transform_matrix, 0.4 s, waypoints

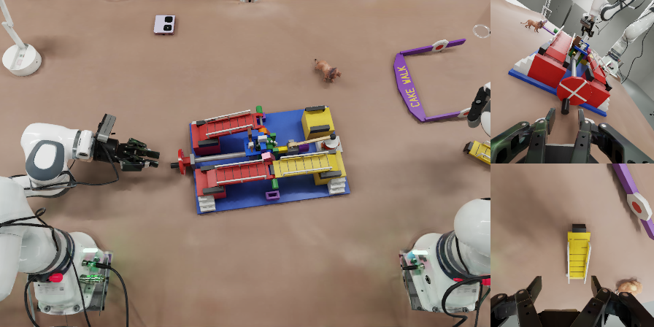R 306 -723 128, -22 -39 -90, 87 -50 1, 78. L 282 302 61, -8 -93 -35, -85 -12 52, 38. Camera -94 15 1027, 35 1 -94, 1 -100 -1
right matrix: 0.447 0.868 -0.216 0.306 0.776 -0.497 -0.389 -0.723 -0.445 0.006 -0.896 0.128; gripper: 0.078
left matrix: 0.524 -0.848 -0.078 0.282 -0.334 -0.121 -0.935 0.302 0.784 0.515 -0.347 0.061; gripper: 0.038

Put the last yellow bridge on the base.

right matrix: 0.468 0.848 -0.249 0.315 0.746 -0.530 -0.403 -0.750 -0.474 0.003 -0.881 0.101
left matrix: 0.523 -0.849 -0.078 0.282 -0.334 -0.120 -0.935 0.302 0.784 0.515 -0.346 0.061
